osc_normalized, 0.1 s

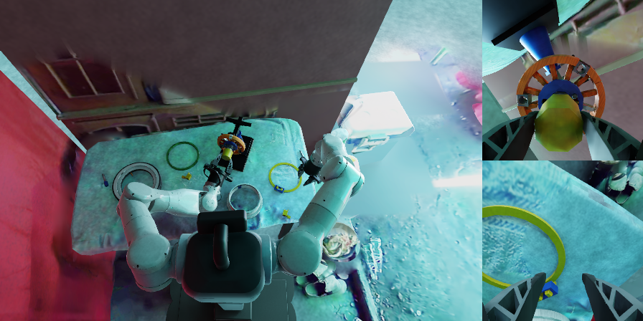R 424 -357 77, -14 30 -94, -90 -43 0, 42. L 524 -5 163, 94 -35 1, 30 81 50, 43. Camera -169 -33 1320, 50 -3 -86, -5 -100 0

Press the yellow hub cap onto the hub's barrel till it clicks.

[0.000, 0.000, 0.000, 0.000, 0.000, 0.000, 0.01, 0.007, -0.006, -0.001, 0.000, 0.000, 0.000, 0.30]
